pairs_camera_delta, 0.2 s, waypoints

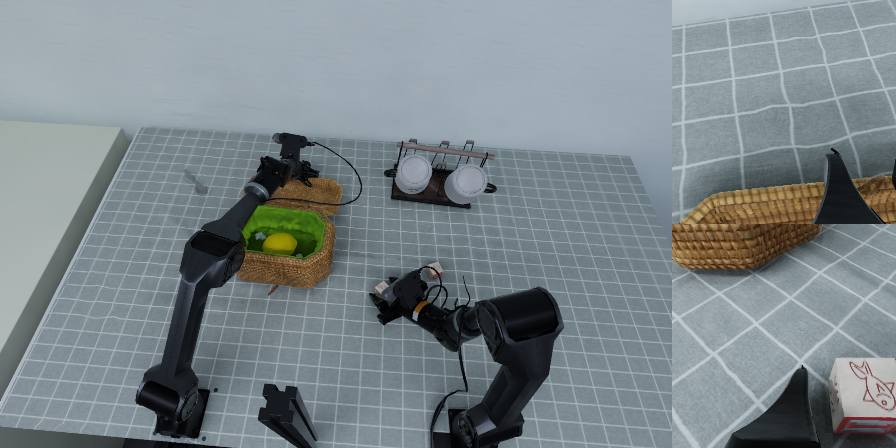R 118 162 956, -54 -25 80, 77 -52 35, 62. L -105 -161 1110, 17 -17 97, 97 21 -13, 32. Camera 911, 1 -54 -84

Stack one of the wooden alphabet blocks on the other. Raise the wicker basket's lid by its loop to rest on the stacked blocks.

R: rotation rx=+0.4 ry=+0.0 rz=+0.0 grip=-42 | L: position x=+0 y=+1 z=-1 rotation rx=+0.0 ry=-0.2 rz=-0.3 grip=-32
